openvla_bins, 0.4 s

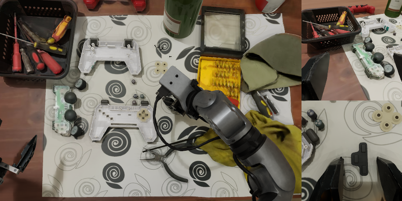R 50 -18 821, -45 -18 87, 62 -77 16, 39. L -279 65 691, 38 -80 45, 92 37 -12, 80. Camera 812, 0 -20 -98

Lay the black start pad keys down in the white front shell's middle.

128 128 128 128 129 128 46 128 128 128 128 128 128 255
